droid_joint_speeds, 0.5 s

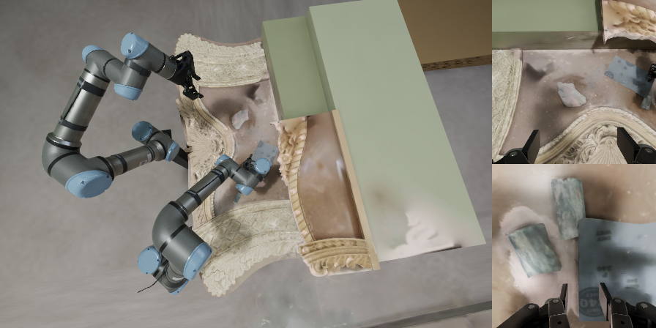R joints -49 -127 -86 -57 90 -105, 602 21 18, 0 0 -100, 55 83 0, 40. L joints -44 -53 -110 -85 70 41, 377 396 416, 49 1 -87, 2 -100 0, 87. Camera 496 -124 1191, 3 19 -98, 99 -16 1

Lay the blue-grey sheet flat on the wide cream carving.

[0.00, -0.01, -0.01, 0.02, 0.00, 0.00, 0.54, 0.00, 0.00, 0.00, 0.00, 0.00, 0.00, 0.01]
